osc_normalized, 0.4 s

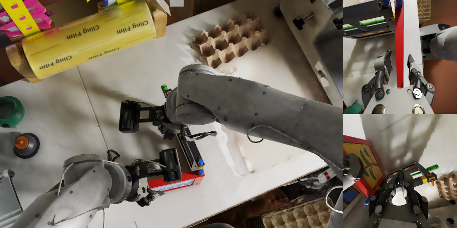R 440 -75 168, 12 27 -96, 91 -42 0, 0. L 318 -10 151, -9 -51 -85, -98 18 -1, 39. Camera 200 2 1063, 28 -12 -95, -39 -92 0

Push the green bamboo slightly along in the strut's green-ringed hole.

[-0.003, -0.001, -0.047, 0.000, 0.000, 0.000, 1.00, 0.000, 0.000, 0.000, 0.000, 0.000, 0.000, 0.33]
